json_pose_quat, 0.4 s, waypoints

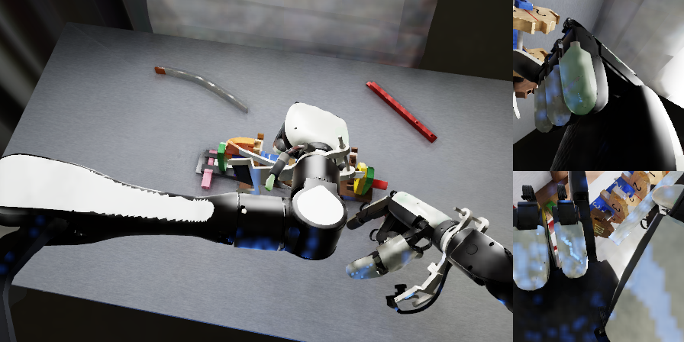R 330 -121 93, -9 96 -28, -82 9 57, 89, tips 35 133 69, 38 18 82, 24 77 -1, 40 74 -13, 55 71 -26. L 429 -27 138, 3 -19 -98, 100 0 3, 3, tips 22 -84 79, 23 -58 83, 15 -74 14, 32 -73 3, 49 -72 -7. Camera 152 16 750, 40 6 -92, 14 -99 0
{"right": {"position": [0.330, -0.121, 0.093], "rotation": [0.246, -0.395, 0.694, 0.549], "gripper": 0.089, "thumb": [0.035, 0.133, 0.069], "index": [0.038, 0.018, 0.082], "middle": [0.024, 0.077, -0.001], "ring": [0.040, 0.074, -0.013], "little": [0.055, 0.071, -0.026]}, "left": {"position": [0.429, -0.027, 0.138], "rotation": [0.076, 0.705, 0.703, -0.057], "gripper": 0.003, "thumb": [0.022, -0.084, 0.079], "index": [0.023, -0.058, 0.083], "middle": [0.015, -0.074, 0.014], "ring": [0.032, -0.073, 0.003], "little": [0.049, -0.072, -0.007]}}

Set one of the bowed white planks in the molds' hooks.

{"right": {"position": [0.315, -0.101, 0.090], "rotation": [0.241, -0.331, 0.693, 0.594], "gripper": 0.094, "index": [0.038, 0.019, 0.082]}, "left": {"position": [0.430, -0.026, 0.126], "rotation": [0.074, 0.707, 0.701, -0.057], "gripper": 0.000}}
